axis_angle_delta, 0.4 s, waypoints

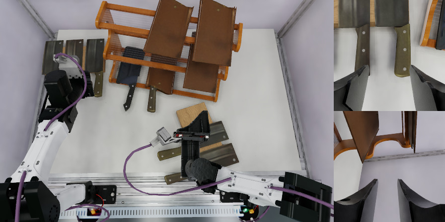R 252 -107 237, 100 -4 4, -5 -14 99, 30. L 415 328 146, 85 5 -53, 4 -100 -5, 59. Camera 56 15 885, 31 -2 -95, -1 -100 1

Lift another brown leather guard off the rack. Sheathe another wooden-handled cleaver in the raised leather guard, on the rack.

right position: 1.9 0.6 -5.9; rotation: -0.71 0.15 -0.69 10.6
left position: 6.7 14.4 -2.6; rotation: 0.45 -0.87 -0.20 3.9; gripper: 6.1
